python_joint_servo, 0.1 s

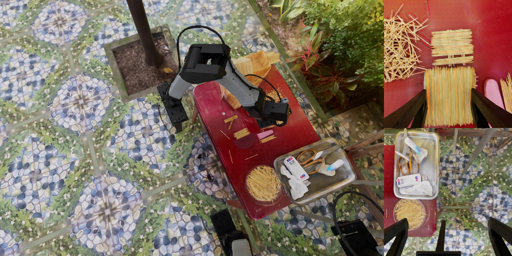R joints -12 78 98 -85 -5 -12, 276 -353 308, 44 0 -90, 1 -100 1, 98. L joints -40 109 64 -18 -16 -27, 362 71 38, 51 -7 -86, -15 -99 -1, 54. Camera -49 -45 876, 10 23 -97, 92 -39 0
right.servo_j([-0.210, 1.360, 1.716, -1.480, -0.094, -0.205])
right.gripper.move(0.098)
left.servo_j([-0.689, 1.901, 1.125, -0.317, -0.274, -0.467])
left.gripper.move(0.054)

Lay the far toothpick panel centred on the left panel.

left.servo_j([-0.700, 1.929, 1.121, -0.311, -0.253, -0.470])
left.gripper.move(0.050)
